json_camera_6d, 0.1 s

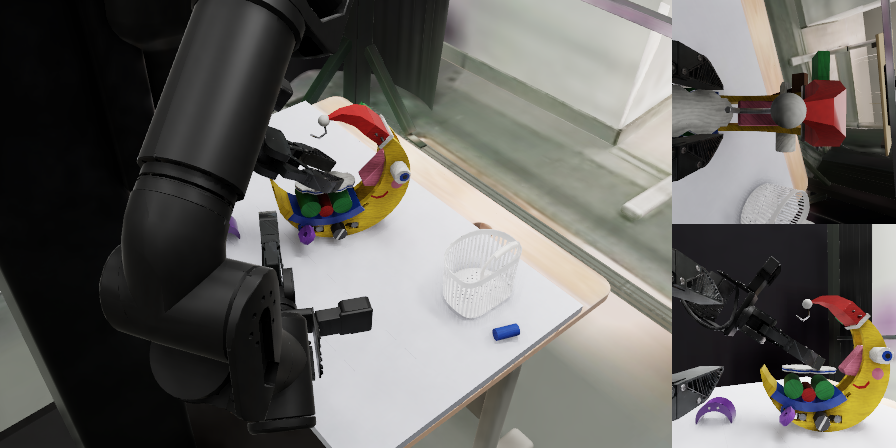R -100 15 1048, -13 -68 72, -1 73 68, 67. L -6 -87 1228, 81 25 53, 26 65 -71, 49. Camera 898, 0 -73 -68
{"right": {"position": [-0.100, 0.015, 1.048], "rotation": [0.991, -0.083, 0.106, -0.012, 0.731, 0.682], "gripper": 0.067}, "left": {"position": [-0.006, -0.087, 1.228], "rotation": [0.527, -0.714, -0.461, 0.263, 0.653, -0.710], "gripper": 0.049}}

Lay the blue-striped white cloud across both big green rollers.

{"right": {"position": [-0.100, 0.015, 1.048], "rotation": [0.991, -0.082, 0.105, -0.012, 0.731, 0.683], "gripper": 0.067}, "left": {"position": [-0.011, -0.080, 1.231], "rotation": [0.525, -0.729, -0.439, 0.282, 0.635, -0.719], "gripper": 0.006}}
